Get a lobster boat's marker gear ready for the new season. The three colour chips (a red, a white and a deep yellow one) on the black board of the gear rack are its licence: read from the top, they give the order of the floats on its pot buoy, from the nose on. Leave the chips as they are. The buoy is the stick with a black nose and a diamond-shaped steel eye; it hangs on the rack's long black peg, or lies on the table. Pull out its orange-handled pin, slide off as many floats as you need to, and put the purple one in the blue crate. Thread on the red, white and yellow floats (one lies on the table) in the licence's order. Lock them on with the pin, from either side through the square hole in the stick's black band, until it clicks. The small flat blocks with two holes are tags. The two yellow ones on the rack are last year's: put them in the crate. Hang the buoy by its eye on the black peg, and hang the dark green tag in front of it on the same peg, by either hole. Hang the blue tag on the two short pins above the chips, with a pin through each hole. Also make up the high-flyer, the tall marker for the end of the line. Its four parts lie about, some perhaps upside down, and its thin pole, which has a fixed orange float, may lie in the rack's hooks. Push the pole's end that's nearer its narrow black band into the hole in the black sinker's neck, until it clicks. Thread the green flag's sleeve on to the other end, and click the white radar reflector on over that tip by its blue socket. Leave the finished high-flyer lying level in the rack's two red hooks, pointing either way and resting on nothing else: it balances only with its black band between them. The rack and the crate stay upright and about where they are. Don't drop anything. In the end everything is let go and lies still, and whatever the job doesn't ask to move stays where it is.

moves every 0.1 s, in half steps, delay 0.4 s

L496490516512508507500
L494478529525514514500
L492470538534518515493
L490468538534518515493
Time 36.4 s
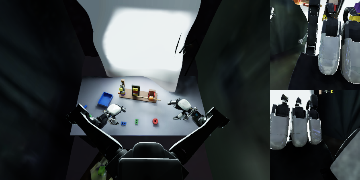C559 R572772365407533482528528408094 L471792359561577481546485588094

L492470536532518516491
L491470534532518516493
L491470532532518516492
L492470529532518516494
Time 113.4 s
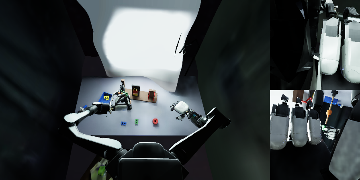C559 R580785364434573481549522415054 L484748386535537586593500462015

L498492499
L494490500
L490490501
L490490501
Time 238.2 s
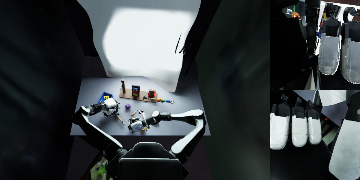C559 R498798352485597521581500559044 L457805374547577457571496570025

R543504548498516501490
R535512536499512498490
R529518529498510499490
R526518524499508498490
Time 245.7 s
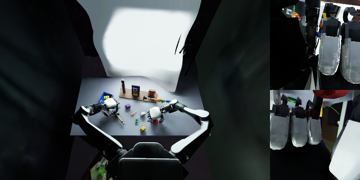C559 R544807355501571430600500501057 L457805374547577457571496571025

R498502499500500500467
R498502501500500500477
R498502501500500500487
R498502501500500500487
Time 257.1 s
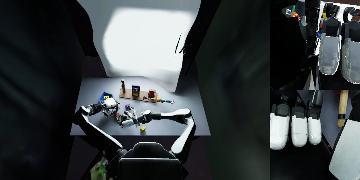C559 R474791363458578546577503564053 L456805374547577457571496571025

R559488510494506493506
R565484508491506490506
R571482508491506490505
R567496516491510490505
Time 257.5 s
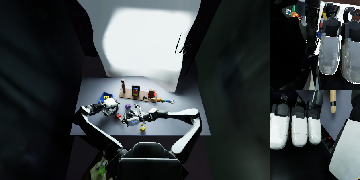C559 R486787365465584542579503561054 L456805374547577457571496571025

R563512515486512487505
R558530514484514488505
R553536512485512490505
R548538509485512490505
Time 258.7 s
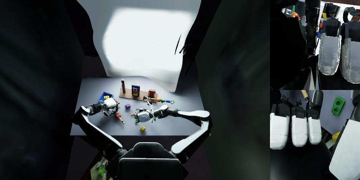C559 R511792370485595526589502545057 L456805374547577457571496571025

R516514499495504497500
R517514501494504495500
R513512500
R508506500
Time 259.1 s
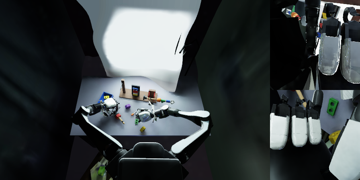C559 R514795371487596524590502543057 L456805374547577457571496571025

R505504496
R503504497
R503506497
R503504495
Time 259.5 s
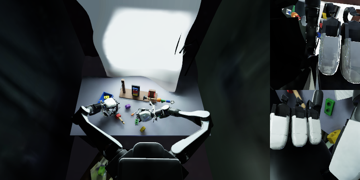C559 R516796372489597522591502540057 L456805374547577457571496571025

R503504497
hold
hold
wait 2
R502512499
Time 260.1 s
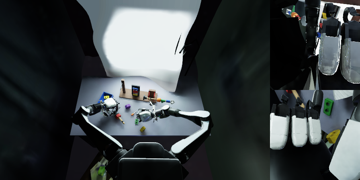C559 R516797371489597522591501540057 L456805374547577457571496571025

R503522497
R503526497500498500500
R497520497
R497518497
R497516497
R497516497
R497516497
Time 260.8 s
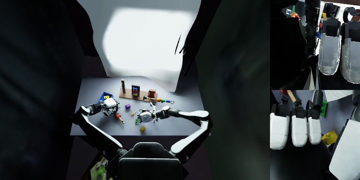C559 R518800371490597522591500541057 L456805374547577457571496571025

R495510497
R495506497498500501467
R495500497499500502467
R496500499499500502479
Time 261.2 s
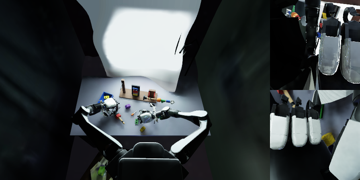C559 R518804371490597523591500541057 L456805374547577457571496571025

R498500499498500501486
R498500499500500500486
R498500501500500500486
R498498499
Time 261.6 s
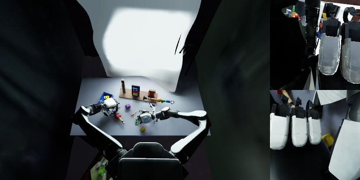C559 R518805371489597522591501541045 L456805374547577457571496571025

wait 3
R498480499
R497460497
R490458495502496501490
R488470493502494501490
R470478475500488500490
R453476461498482501490
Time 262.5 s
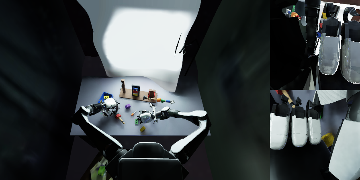C559 R517803370490597520591501541045 L456805374547577457571496571025

R457478467501484502490
R455488461504484501490
R456496455506484498490
R446504449508486498490
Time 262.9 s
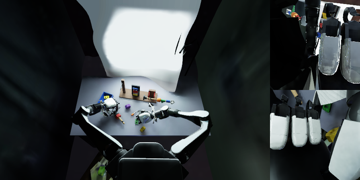C559 R514798367489598519589501545045 L456805374547577457571496571025

R437510448506486500490
R437514449504486501490
R439516453502488501490
R445516460502492501490
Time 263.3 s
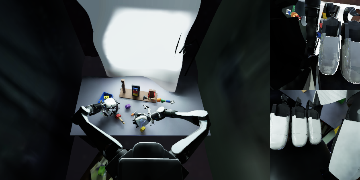C559 R506796360488597519584500554045 L456805374547577457571496571025

R451514466502492501490
R470508477
R476506482
R477508486500498500490
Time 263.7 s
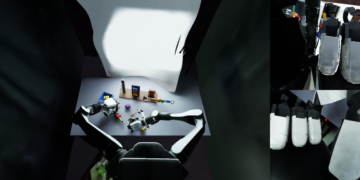C559 R495799352487597521580498560045 L456805374547577457571496571025

R478508488
R479506485499496502490
R485506490
R488508495
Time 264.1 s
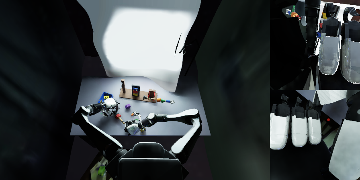C559 R488801347485597521578498562045 L456805374547577457571496571025

R486506494
R486506494
R488504493
R494502495
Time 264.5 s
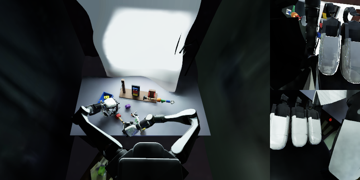C559 R485802344484597520577500564045 L456805374547577457571496571025

R500502500
hold
hold
R499506511497494497490
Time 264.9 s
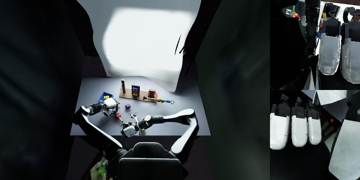C559 R482803343484597519577500564045 L456805374547577457571496571025

R497512518494490495490
R495506520499492498490
R490502517
R489502514
R492502509
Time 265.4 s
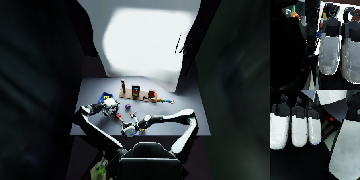C559 R482804343485598516576500565045 L456805374547577457571496571025

R493500510
R491500513
R490502515
R490502515
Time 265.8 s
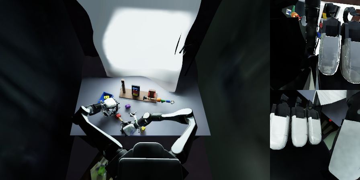C559 R481804346485598516574500567045 L456805374547577457571496571025

R495500510
R498500507
R500500506
R500502506
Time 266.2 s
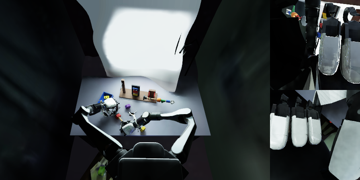C559 R479804347485598516574501567045 L456805374547577457571496571025

R500502506
R500500506
R499500504
R499502504
R499502504
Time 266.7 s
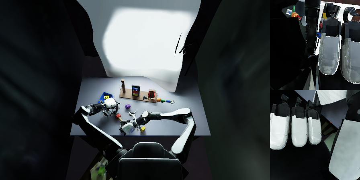C559 R479804348485598515574501567045 L456805374547577457571496571024

hold
hold
hold
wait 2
R493498510498498499490
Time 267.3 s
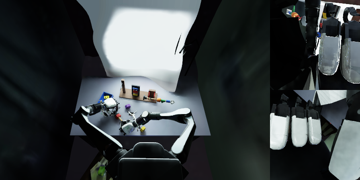C559 R478804348485598516574500567045 L456805374547577457571496570024

R483498522497498497490
R471500536
R467500537
R473500529
R476500519
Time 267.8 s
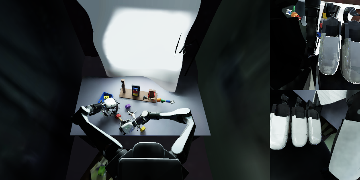C559 R478804349486598515574500568044 L456805374547577457571496571024

R480500516
R482500516
R485500513
R486500510
